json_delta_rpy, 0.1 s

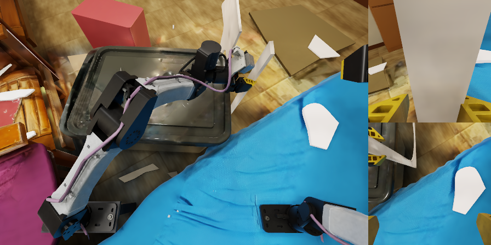R 278 -351 814, 47 2 -88, 2 -100 -2, 94. L 426 -215 624, 3 -99 -11, -99 -2 -13, 42. Camera 56 13 1059, 41 0 -91, 1 -100 0

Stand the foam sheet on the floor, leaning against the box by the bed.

{"left": {"position": {"x": -1.4, "y": 3.6, "z": -5.6}, "rotation": {"roll": -0.3, "pitch": 1.8, "yaw": 0.2}, "grip": 0.00}}
